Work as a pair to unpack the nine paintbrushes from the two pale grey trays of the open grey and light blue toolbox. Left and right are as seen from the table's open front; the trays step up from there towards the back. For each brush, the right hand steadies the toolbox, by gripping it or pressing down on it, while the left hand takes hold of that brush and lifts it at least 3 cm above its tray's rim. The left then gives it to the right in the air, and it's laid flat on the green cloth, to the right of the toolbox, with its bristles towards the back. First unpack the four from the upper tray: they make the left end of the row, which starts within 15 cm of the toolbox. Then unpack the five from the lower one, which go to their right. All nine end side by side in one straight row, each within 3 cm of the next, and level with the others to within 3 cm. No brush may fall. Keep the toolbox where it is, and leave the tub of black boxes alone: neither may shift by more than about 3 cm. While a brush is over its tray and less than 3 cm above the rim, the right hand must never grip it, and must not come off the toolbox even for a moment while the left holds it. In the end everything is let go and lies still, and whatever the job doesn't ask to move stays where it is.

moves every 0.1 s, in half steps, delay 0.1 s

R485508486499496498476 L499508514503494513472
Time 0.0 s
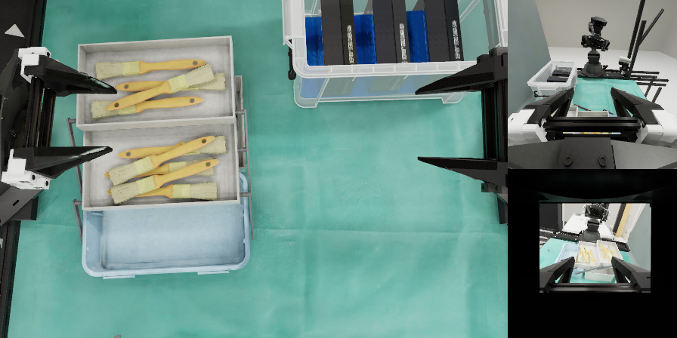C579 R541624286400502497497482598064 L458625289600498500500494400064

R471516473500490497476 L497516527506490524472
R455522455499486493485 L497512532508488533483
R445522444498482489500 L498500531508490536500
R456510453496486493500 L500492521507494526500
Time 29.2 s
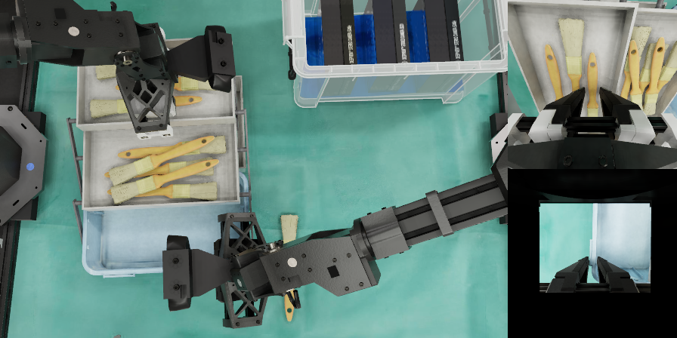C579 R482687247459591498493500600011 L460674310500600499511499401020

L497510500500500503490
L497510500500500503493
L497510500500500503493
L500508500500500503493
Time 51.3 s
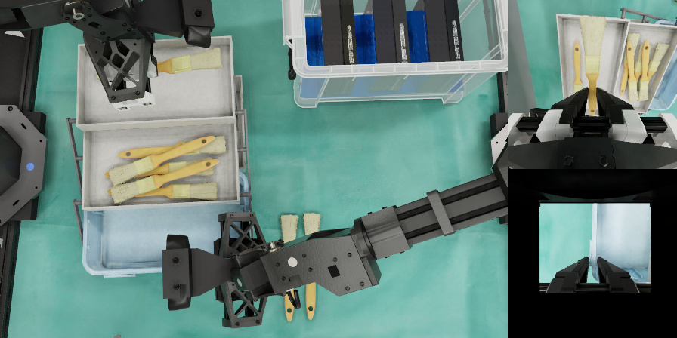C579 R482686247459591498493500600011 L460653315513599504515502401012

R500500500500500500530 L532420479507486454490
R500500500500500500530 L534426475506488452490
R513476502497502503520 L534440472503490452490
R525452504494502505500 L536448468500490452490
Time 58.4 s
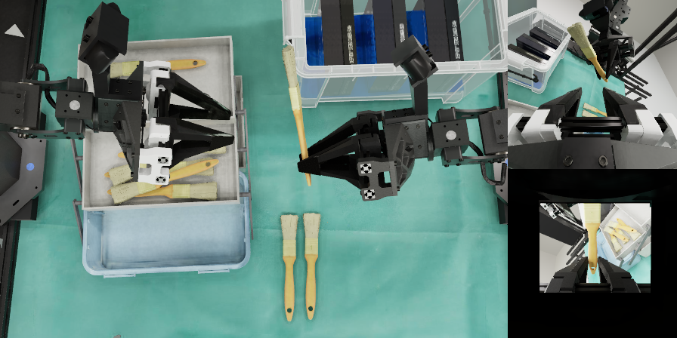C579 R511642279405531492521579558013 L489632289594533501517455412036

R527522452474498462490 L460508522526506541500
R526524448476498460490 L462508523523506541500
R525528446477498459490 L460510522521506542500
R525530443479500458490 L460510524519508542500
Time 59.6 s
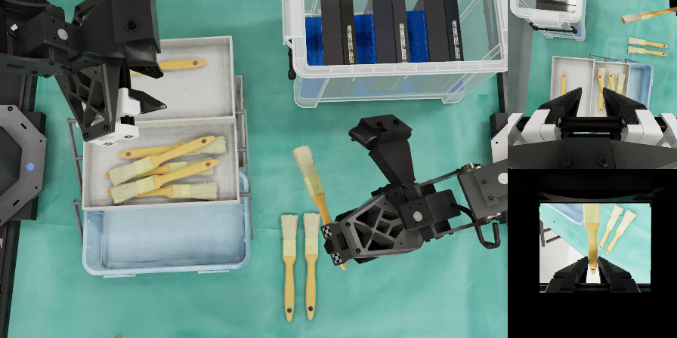C579 R522660254448583480579556526013 L468636302548588506513500401036

R518564444503514455490 L455520542500510548500
R516564449506518455490 L453520547494510548500
R516566451507520457490 L453520549491508548500
R515568457508520458490 L454520554491500538500
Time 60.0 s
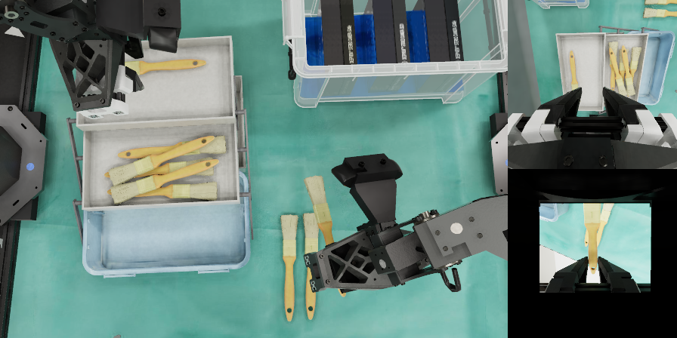C579 R524671245470594485593532516013 L460639309523597503505502400036

R515568460511522461490 L456520552493494528500
R515572466514524461490 L471512534495494515500
R515570468515524466490 L486508515497496508500
R511548479513516475490 L497504503
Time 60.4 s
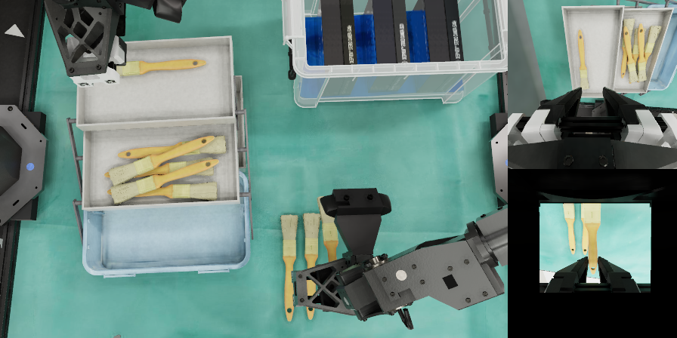C579 R525683240491599494600509503013 L454641317509600500507500400036

R509540486507508486490
R508536491503504492490
R508536491503504495490
R508530491503502495490
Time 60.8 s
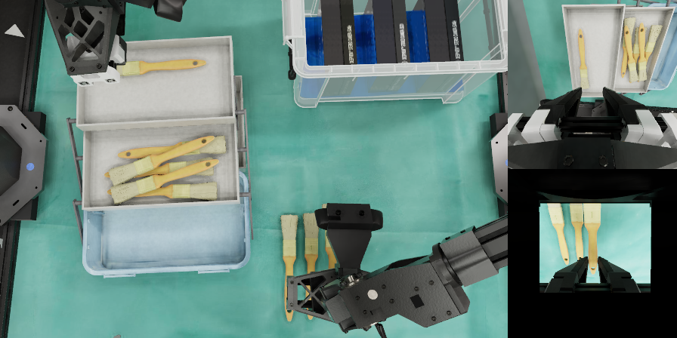C579 R526692238500600499600500498013 L454642317508600500507500400036

R509524489
R508514491
R508512491
R508512493
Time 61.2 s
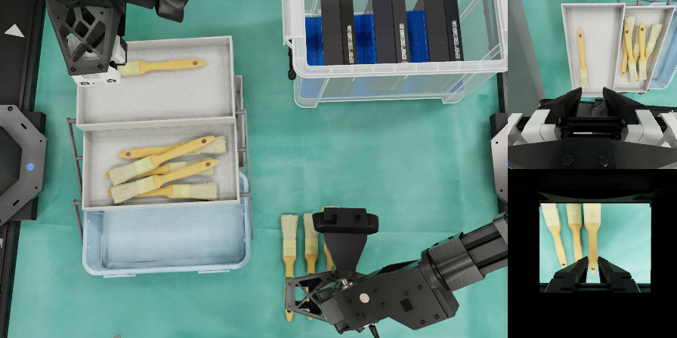C579 R526695238501600500600499498013 L454642317507600500507499400036

R509514492
R510516494
R513516497
R513512497
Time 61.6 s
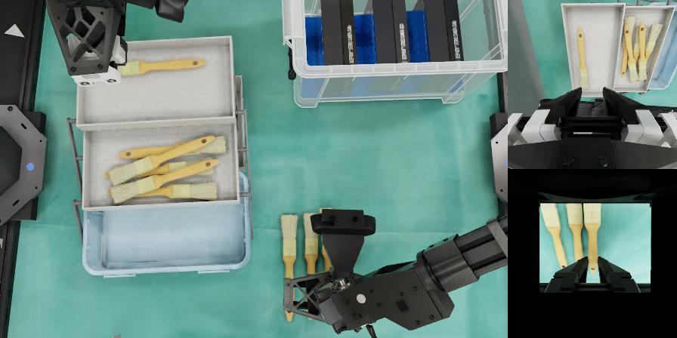C579 R525698237500600499600500498013 L454642317507600500507499400036

R514508498
R516504497
R517504498
R517504498
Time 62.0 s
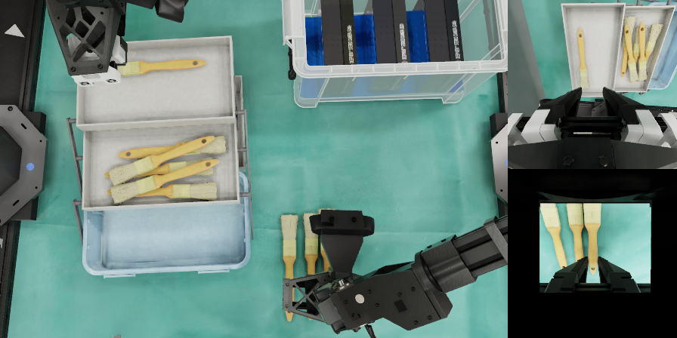C579 R525698237500600499600500498013 L454642317507600500507499400036

R513502499
R507500499
hold
hold
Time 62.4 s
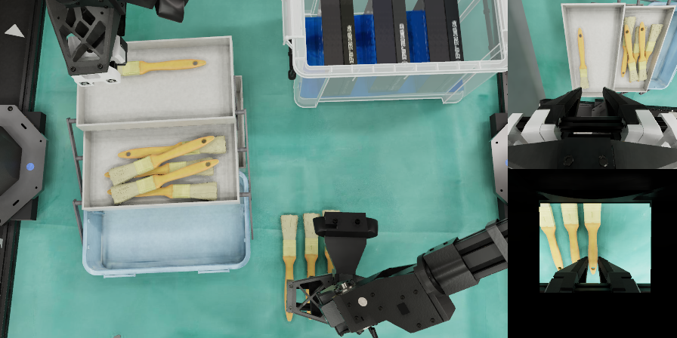C579 R527699237501600500600499497013 L454642317507600500507499400036

hold
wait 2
R498498501500502500515
R498498501500502500515
R498498501500500500513
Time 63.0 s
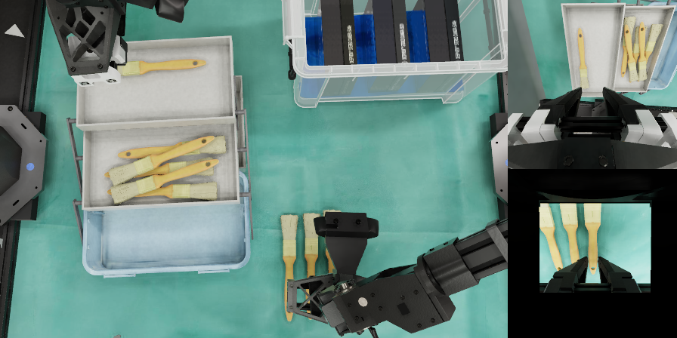C579 R527699237501600500600499497020 L454642317507600500507499400036

hold
hold
hold
hold
R494480500 L504508505500498500488
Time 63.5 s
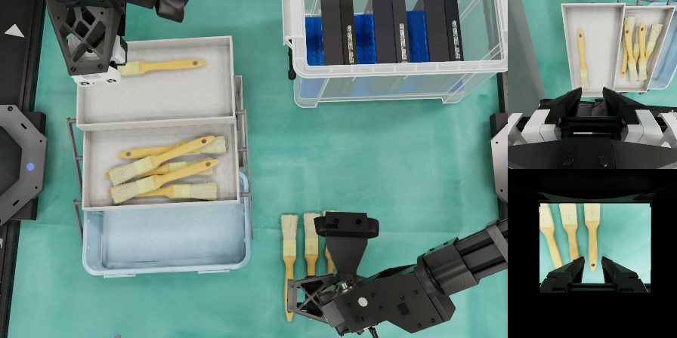C579 R527699237501600500600499497027 L454642317507600500507499400036

R489462499 L509516511500498500488
R484440500498486507500 L515526517500496503493
R483432502498472510500 L516532521
R479428503498462513513 L516540524500496506500
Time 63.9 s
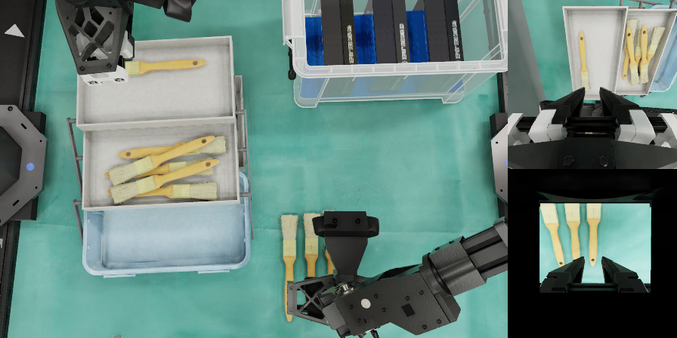C579 R526692237500600501600500505027 L456645319507600500508499400024

R477432504498460513513 L518544527500496506500
R470434508499458514508 L518552527499498508500
R465436509499458514500 L518556527498498510500
R457438514500460516500 L514558522499498508500
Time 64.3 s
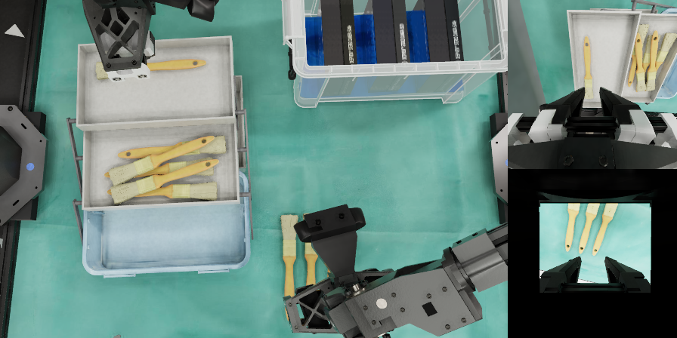C579 R524683237495600500595505529040 L459652322503600499509499400024

R455440516500460516500 L510556518501500507500
R451440517503462516500 L505552512
R448444517505462517500 L497554505
R444448518505460517500 L493550501
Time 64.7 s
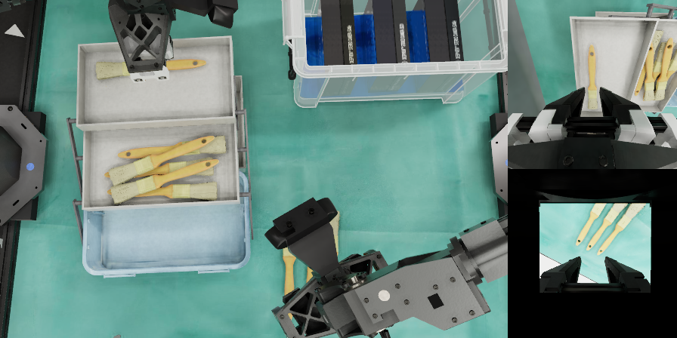C579 R518674239488599499584511554040 L462661325500600500509500400024

R442452519505460517500 L492544499
R441456520507460517500 L492540499
R439464522509460516500 L492536499
R439474519509460516500 L490532498
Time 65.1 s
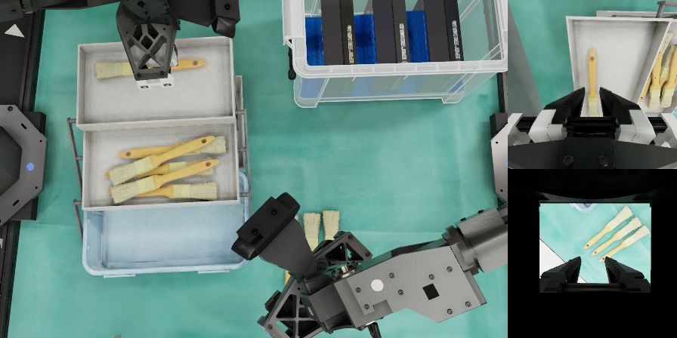C579 R509666242478598498562515577040 L462667325500600500509500400024

R439486519510462515500 L490530498
R438496517510462515500 L490522498
R438502517512462514500 L490514498
R438512515513462515500 L490508498
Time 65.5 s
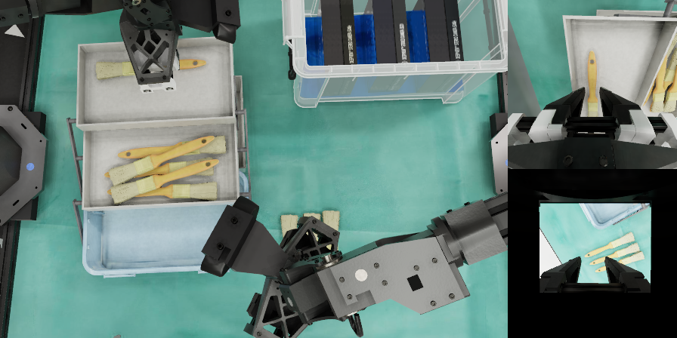C579 R500664244471596498539513591040 L462670325500600500509500400024

R439518516513462515500 L492508499
R442526513515462514500 L492508499
R444530512515462514500 L492508499
R445542511515462514500 L493506498
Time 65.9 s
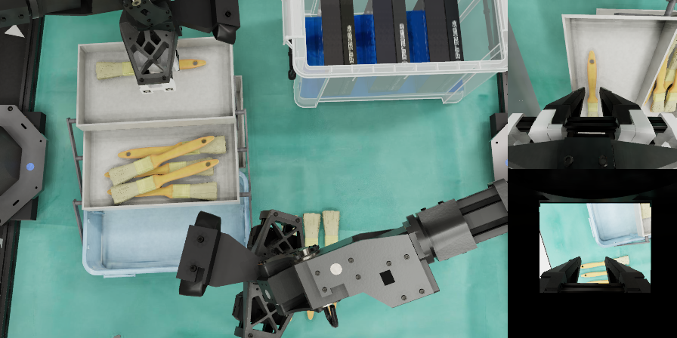C579 R493668246466594499517507598040 L461671325500600500509500400024

R447548509513462515500 L494504500
R454552508509474511500 L496502501
R464550508504486507500
R471544507501494504500
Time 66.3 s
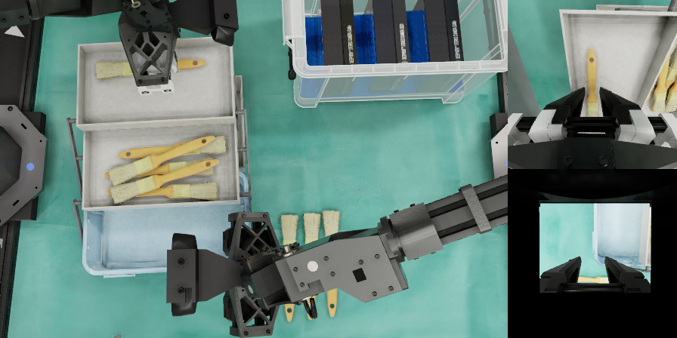C579 R486675246460592498496500600040 L461671325499600499509499400024

R477536507
R483524507
R485520508
R487520506
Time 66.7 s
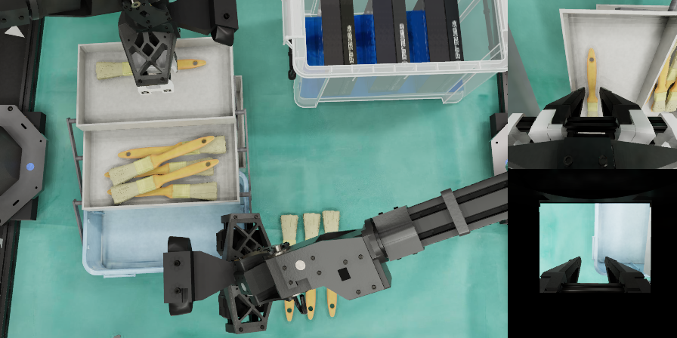C579 R483681246459591498494500600040 L461671325499600499509499400024

R488520505
R490520506
R492520507
R494524508
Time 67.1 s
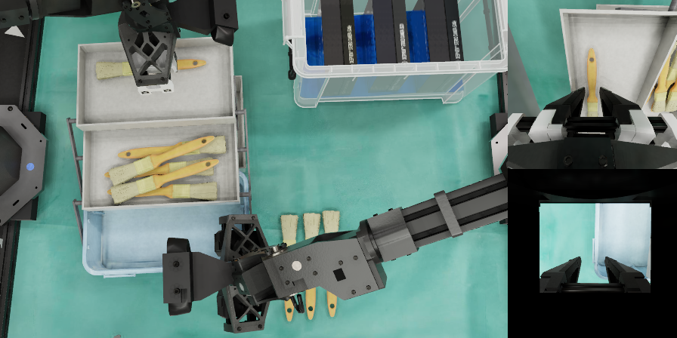C579 R482684246459591497493500600040 L461671325499600499509499400024

R495520510
R497514508
R497510508
R495506510
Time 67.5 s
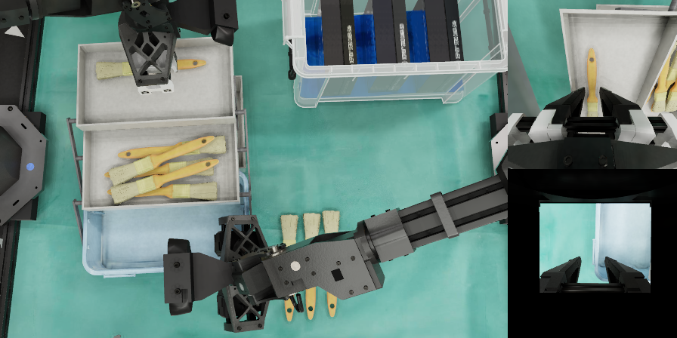C579 R482685246459591497493500600040 L461671325499600499509499400024

R497508508
R497508508
R495506507
R497502503
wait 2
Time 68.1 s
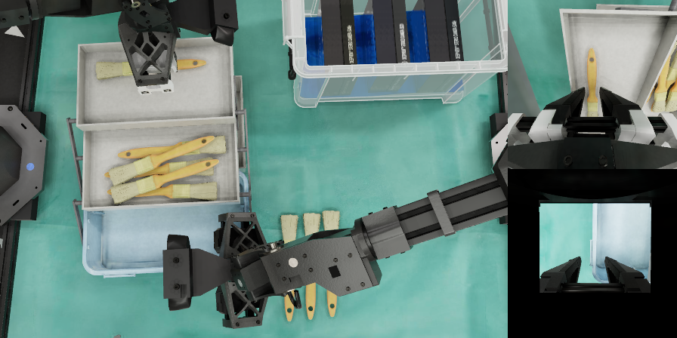C579 R482686247459591498494500600040 L461671325499600499509499400024

hold
R500500500500500500468 L503510500
R500500500500500500468 L506522500500498500500
R500500500500500500479 L504526502
L503526500
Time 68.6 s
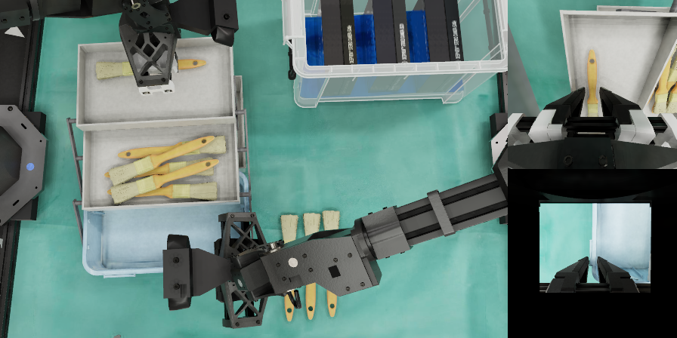C579 R482686247459591498494500600011 L461672325500600500509500400024

L500520500
L502514499
L500512500498498501481
L499510498498500501481
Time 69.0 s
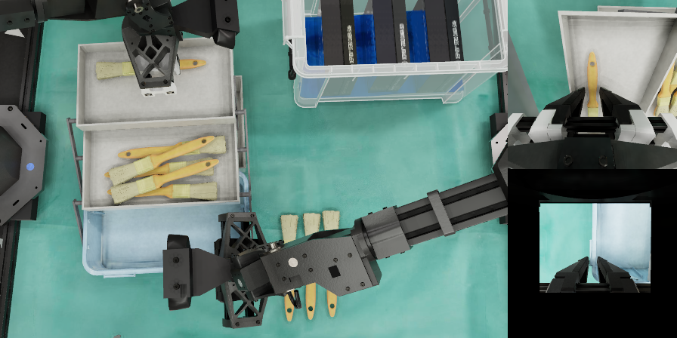C579 R482686247459591498494500600011 L461674325500600500509500400015

L500510500498498501491
L499510498498498501493
L499510498498500501493
L500508500498500501493
L500486500
L499464498
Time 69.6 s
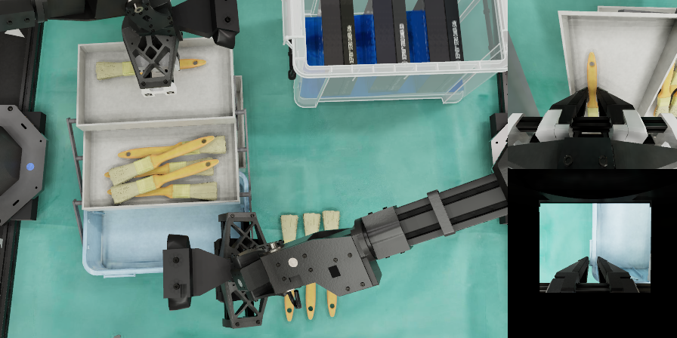C579 R482686247459591498494500600011 L461674325500600500509500400013

L503436497500500497490
L513412499505502490490
L514404501507504486490
L517404493510510478490
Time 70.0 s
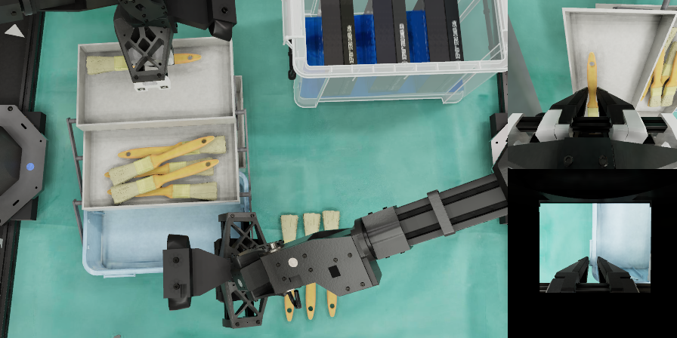C579 R482686247459591498494500600011 L460666324499600499509499400013

L521402487515514468490
L519420486515514471490
L524422479516516467490
L526424475516520464490
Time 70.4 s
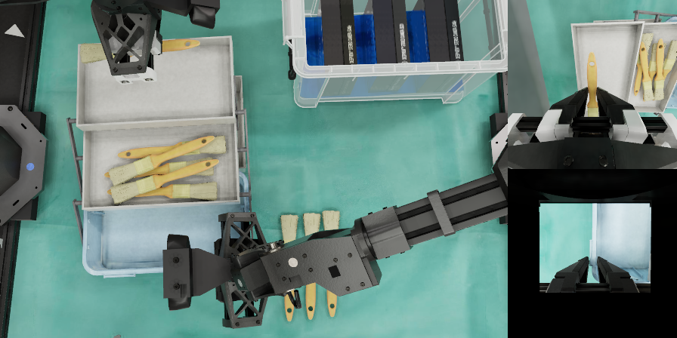C579 R482686247459591498494500600011 L462653323514599505504505400013

R500500500500500500530 L529426469519524462490
R499498498500500500530 L529434464519524462490
R511476504500496503521 L532444458517524461490
R522452507498494504500 L534450457517526461490
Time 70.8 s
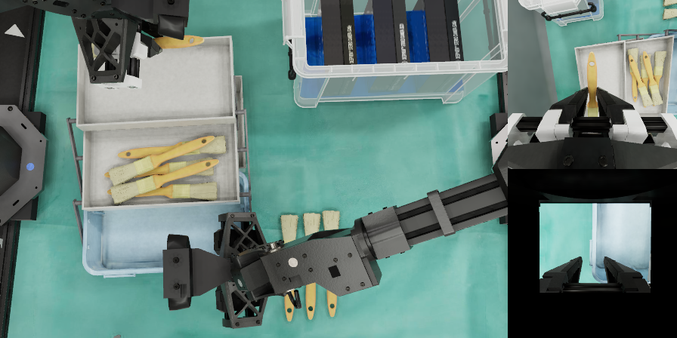C579 R482686247459591498494500600038 L467641318536593513494516401013

R530426513498486515500 L534460457517524461490
R533412519496480525500 L534466457516524464490
R527428519496482525500 L526476466512518474490
R528432523497484527508 L529478466510518475490
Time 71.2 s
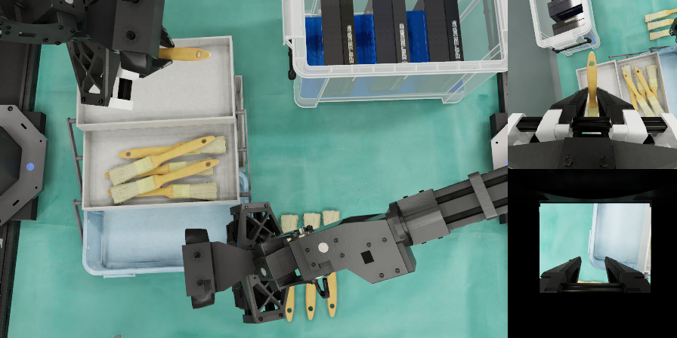C579 R487677249453588493485500599039 L472635312556581514486526405013

R532432528498484528508 L531482465510518472490
R530436525498484525505 L529482466509516474490
R532436530500486527500 L531484465510516472490
R535434533501488531500 L533486465510516472490
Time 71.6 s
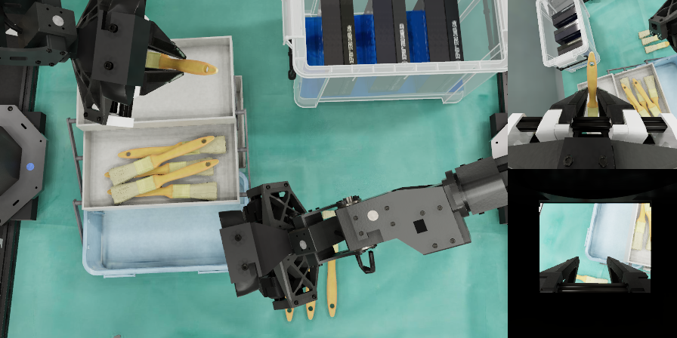C579 R492667253441580487475498597047 L476632307569571513482534408013

R533438532501490528500 L531488465510516472490
R533438535504490529500 L532488464510516472490
R536440541505490530500 L535490464510516469490
R530444537507494529500 L533490465510516472490
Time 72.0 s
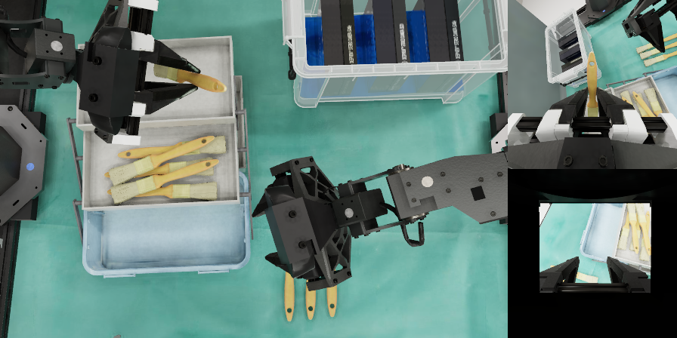C579 R498656259429569483469491595047 L481631302580559511481542411013

R530444540507496532500 L536492465509514471490
R531444542511496533500 L538498464509514468490
R527454537508496527500 L535500467507512472490
R526454541511498528500 L539500466508512469490
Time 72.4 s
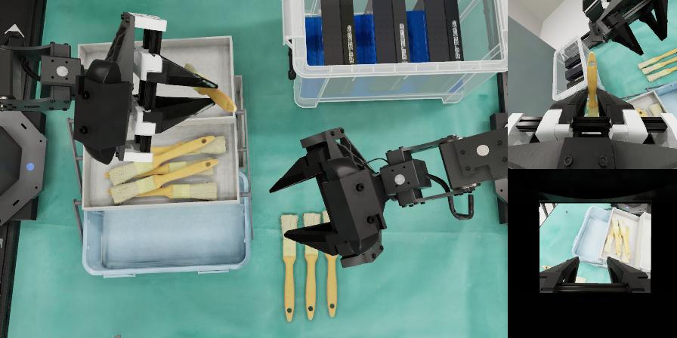C579 R504646265418555483468481593047 L486630297590543507483551416013

R528450544512500532500 L545500466509514465490
R519462534508502525500 L534500472506510473490
R516466534513502526500 L537500473506508471490
R515464538518502529500 L543502473508508464490
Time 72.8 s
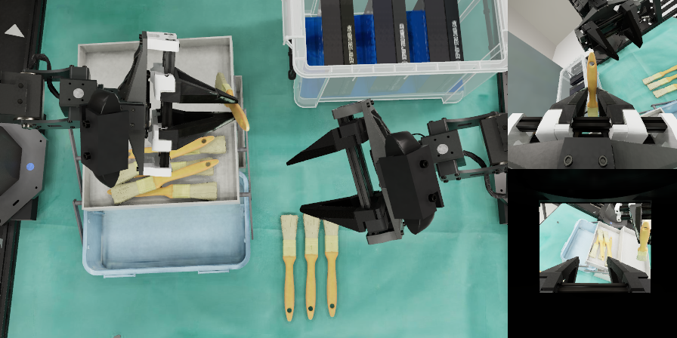C579 R508637272410540486472469591047 L492630293597526503487558419013

R511474530514502522500 L533502477506506473490
R505476527514504522500 L537500481504506475490
R503482524517504522500 L542500484504504475490
R503482524514504522500 L541498486504504478490
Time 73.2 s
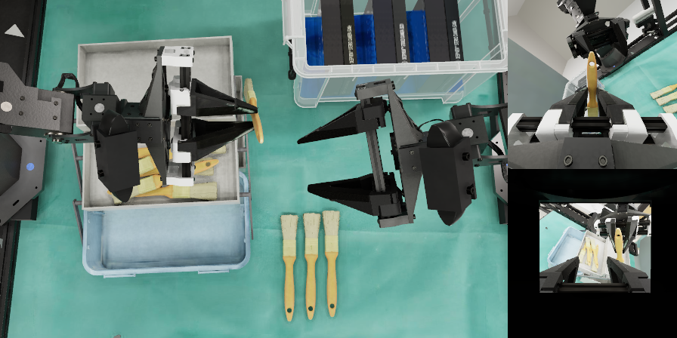C579 R510630277404527490479456587047 L498631290600510501495562422013

R497486524514506522500 L526494487504504486490
R494486521517508522500 L515488490502504490490
R492490518517508520500 L509486492500502494490
R488502513512506514500 L508486493
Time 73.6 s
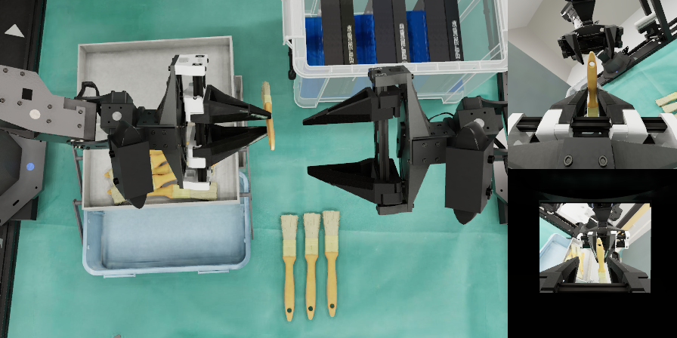C579 R510625281401512495489445583047 L501632289600504500498564423013

R483508507509504511500 L508488493
R481510506509504508500 L508488493
R481510506511504506500 L508488493
R480510504511504506500 L505494496
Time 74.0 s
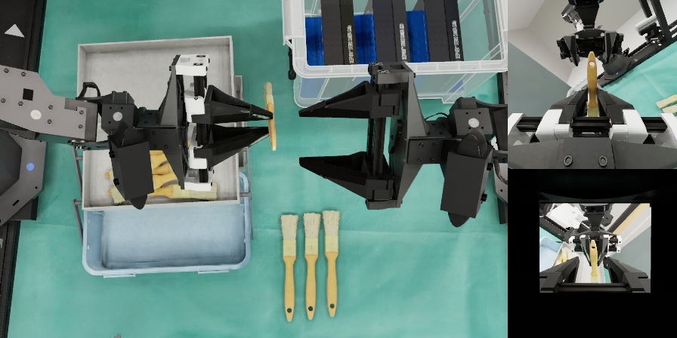C579 R508624282400504498497439579047 L502631289600503500498564423013

R484510503507504505500 L502496499
R487510501
R492510499
R493510498
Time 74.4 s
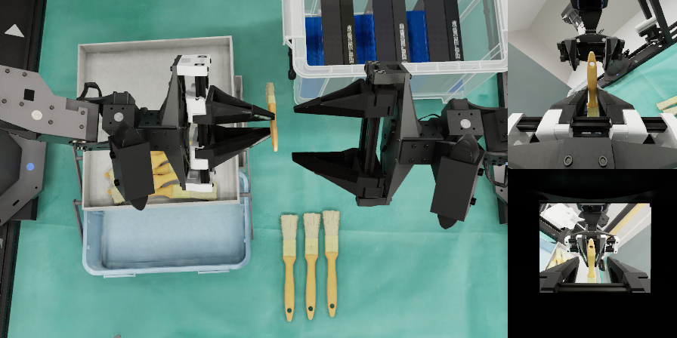C579 R507624283400500501501436577047 L502631289600502500498564423013

R493510498
R493510498
R495506497
R496502498
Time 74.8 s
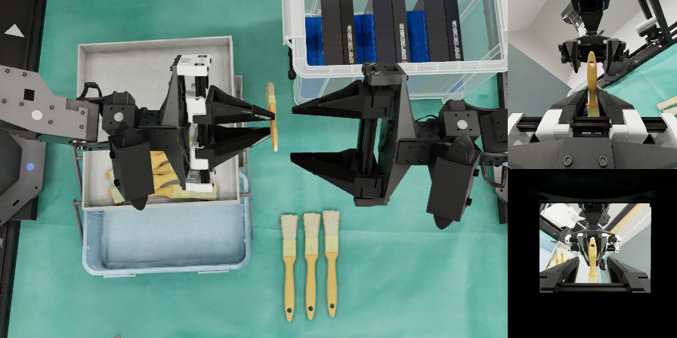C579 R506625283400501501500436577047 L502630289600502499498564423013

hold
hold
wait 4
R483498496
R466496498497500503500
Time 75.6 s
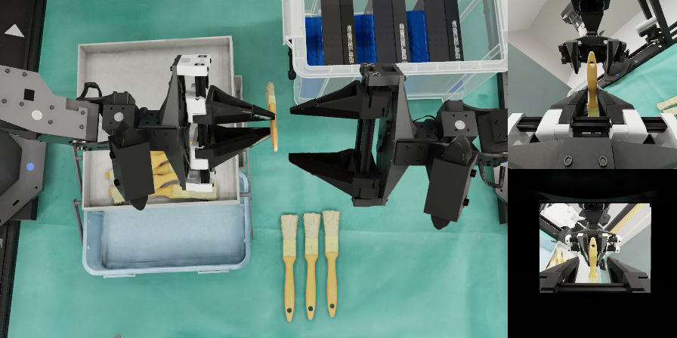C579 R506625283400501501500436577047 L502630289600502499498564423013

R463496498
R469498501
R483498502498502501460
R493500501498502501460
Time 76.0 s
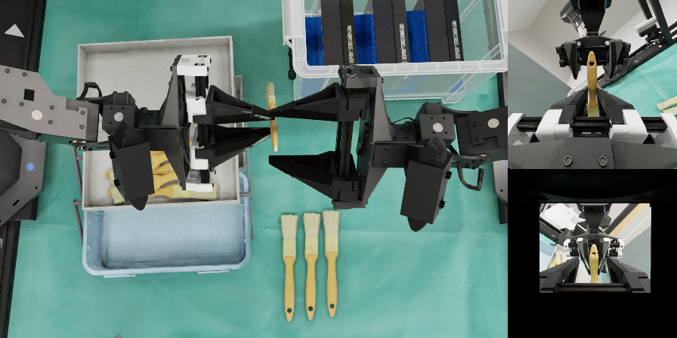C579 R500625283400500501501437577041 L502630289600502499498564423013

R498498504498502501472
R500500500500500500491
R500500500500500500494
R500500500500500500494
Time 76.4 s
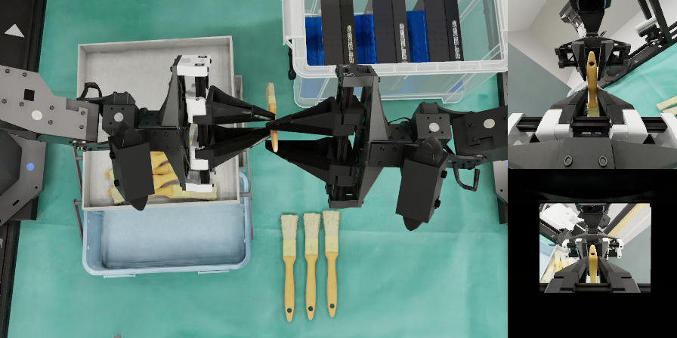C579 R500625283400500502502437578013 L502630289600502499498564423013

R500500500500500500494
L500502500500500500515
L500498500500500500515
L500498500500500500512
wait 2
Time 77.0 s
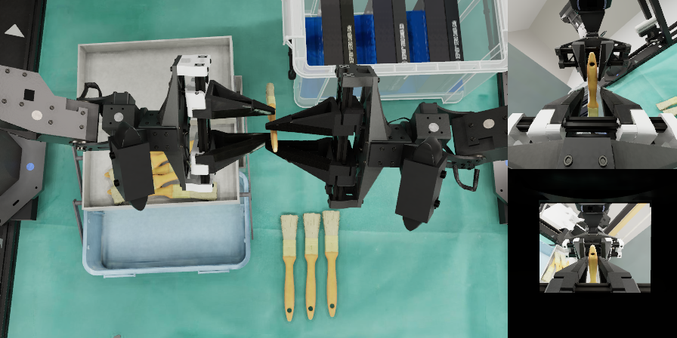C579 R500625283400500502501437578013 L502630289600502499498564423027

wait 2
R520500498500498497490 L483500499500500500509
R540502497500496494490 L466500501498500501509
R553512488503490479490 L452504500492500515505
R557522479504486465490 L446508499485500529500
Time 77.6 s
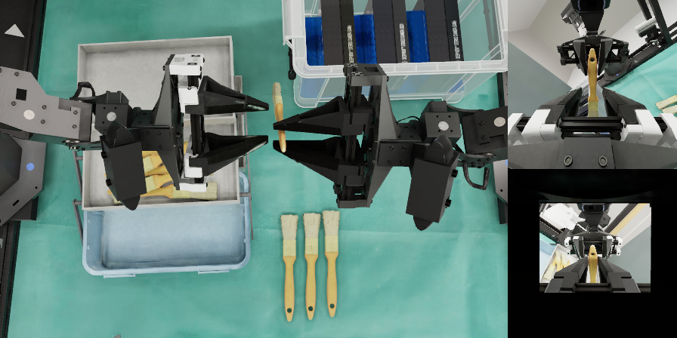C579 R504624282400503499497436577013 L499630289600504499497563422035

R553536472507484457490 L449514500479498540500
R550540466509482455490 L452518500479496543500
R547544459509480455490 L456516501479494543500
R544542456510480457490 L460508500479494543500
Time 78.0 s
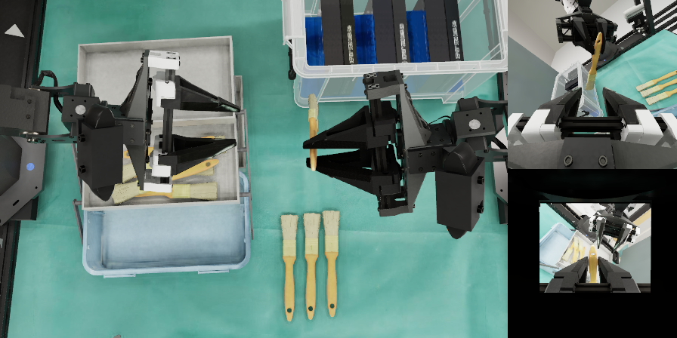C579 R511629278404526491476436573013 L491632288597525499486552416035

R540542452510478460490 L463506498479492540500
R539544450510478460490 L463506498479490540500
R536548447511478461490 L463508498482490540500
R535550446514476461490 L462508496482490540500
